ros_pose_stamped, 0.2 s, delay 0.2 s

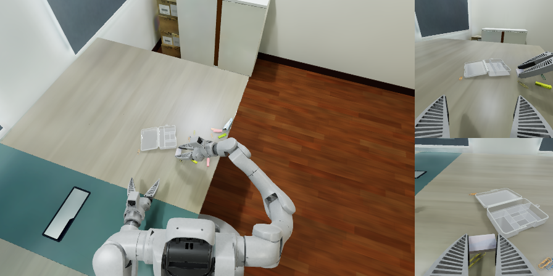R 526 122 53, 20 79 -57, 97 -23 2, 48. L 340 264 85, 93 1 -36, 1 -100 1, 119. Camera -126 -36 1244, 53 1 -85, 5 -100 2
right_pose: {position: {x: 0.5263, y: 0.1216, z: 0.0528}, orientation: {x: -0.693, y: -0.553, z: -0.368, w: 0.278}}
right_gripper: {position: 0.0485}
left_pose: {position: {x: 0.3400, y: 0.2640, z: 0.0855}, orientation: {x: 0.825, y: 0.006, z: 0.565, w: 0.001}}
left_gripper: {position: 0.1193}

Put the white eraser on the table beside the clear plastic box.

right_pose: {position: {x: 0.5043, y: 0.1725, z: 0.0353}, orientation: {x: -0.740, y: -0.488, z: -0.385, w: 0.257}}
right_gripper: {position: 0.0450}
left_gripper: {position: 0.1192}
